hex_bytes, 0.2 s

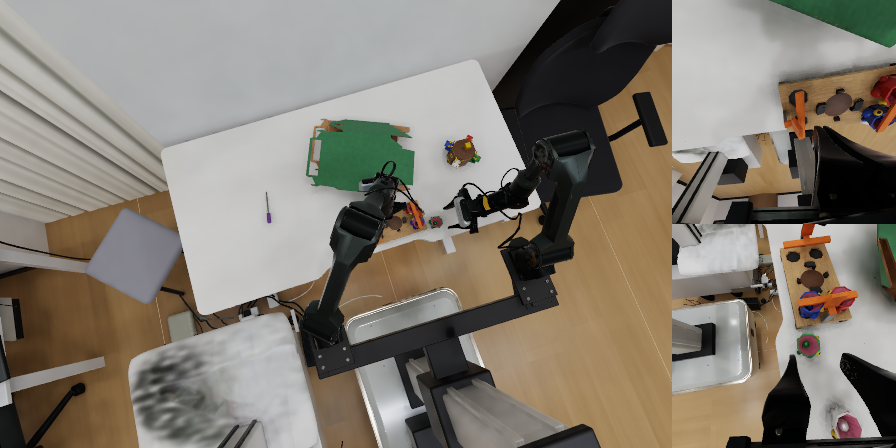R 377 1178 271, -58 81 -11, -17 1 99, 57. L 151 1158 258, 7 97 -22, 98 -3 17, 0. Camera 1255, 0 98 21, 100 0 0

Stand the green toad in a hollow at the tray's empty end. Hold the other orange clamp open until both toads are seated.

80A7FE89E7E180881C6B17F37FA858800800800FFF
